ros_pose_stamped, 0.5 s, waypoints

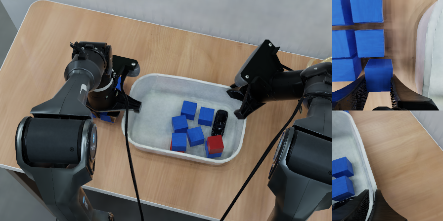R 379 -51 68, 15 66 -73, 94 -33 -11, 10. L 263 211 40, -4 -1 -100, 1 -100 1, 29. Camera -115 -28 959, 41 11 -90, 26 -97 0
right_pose: {position: {x: 0.3794, y: -0.0505, z: 0.0683}, orientation: {x: -0.771, y: -0.520, z: -0.268, w: 0.250}}
right_gripper: {position: 0.0098}
left_pose: {position: {x: 0.2633, y: 0.2110, z: 0.0404}, orientation: {x: 1.000, y: 0.003, z: -0.020, w: 0.005}}
left_gripper: {position: 0.0294}

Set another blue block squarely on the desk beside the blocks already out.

right_pose: {position: {x: 0.3793, y: -0.0506, z: 0.0683}, orientation: {x: -0.771, y: -0.520, z: -0.268, w: 0.250}}
right_gripper: {position: 0.0052}
left_pose: {position: {x: 0.2643, y: 0.2147, z: 0.0397}, orientation: {x: 1.000, y: 0.009, z: -0.017, w: 0.000}}
left_gripper: {position: 0.0000}
